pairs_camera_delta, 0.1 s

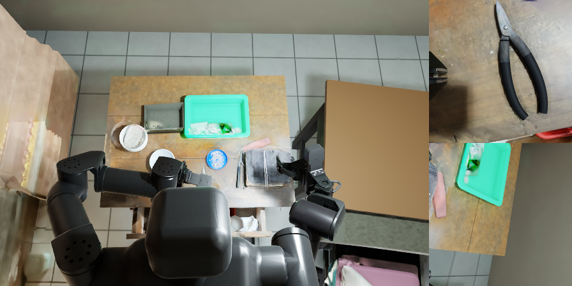R 263 29 1100, -25 -56 79, 96 -26 12, 107. L -135 153 1250, -1 30 96, -25 92 -29, 4. Camera 1259, 1 -30 -95

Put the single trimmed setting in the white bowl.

L: position x=-2 y=-7 z=-21 rotation rx=-0.2 ry=-0.2 rz=-0.1 grip=-4
